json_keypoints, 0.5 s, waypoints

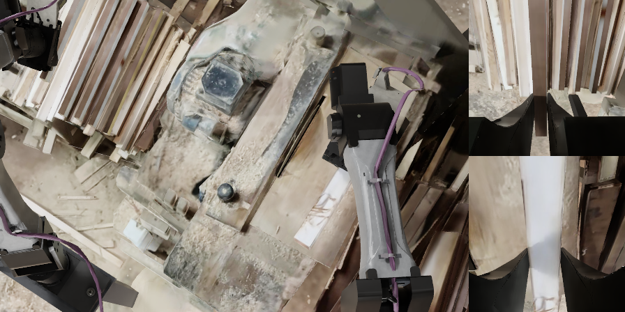R 423 -59 410, 29 -15 -95, -4 -99 14, 32. L 338 563 336, 50 10 -86, 18 -98 -1, 12. Camera 73 -29 1392, 25 15 -96, 52 -86 0
{"right": {"points": [388.2, -41.7, 523.6, 423.6, -33.6, 406.3, 421.4, -85.3, 413.7]}, "left": {"points": [277.6, 551.3, 439.6, 340.7, 547.5, 336.3, 334.7, 579.4, 336.6]}}

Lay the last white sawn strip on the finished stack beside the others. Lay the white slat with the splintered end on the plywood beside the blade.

{"right": {"points": [397.3, -30.8, 522.4, 433.3, -39.8, 407.8, 432.4, -59.5, 410.8]}, "left": {"points": [274.6, 587.0, 376.8, 338.0, 590.5, 274.5, 334.8, 610.2, 275.1]}}
